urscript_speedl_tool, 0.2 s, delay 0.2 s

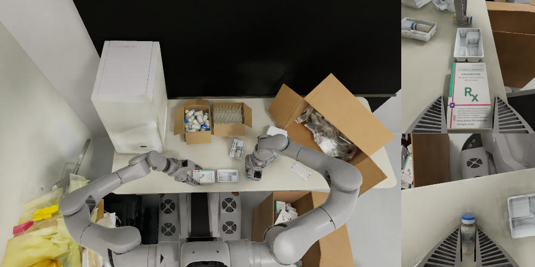R 280 1315 424, 0 100 1, -99 0 14, 22. L 13 1311 397, 64 77 2, 2 0 -100, 81. Camera 1335, 1 90 44, 100 -1 0

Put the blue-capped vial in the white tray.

speedl(in_tool([0.018, 0.035, -0.102, -0.05, 0.05, -0.46]), a=5) # right
rq_move(215) # right
speedl(in_tool([0.000, 0.000, 0.000, 0.00, 0.00, 0.00]), a=5) # left
rq_move(91) # left
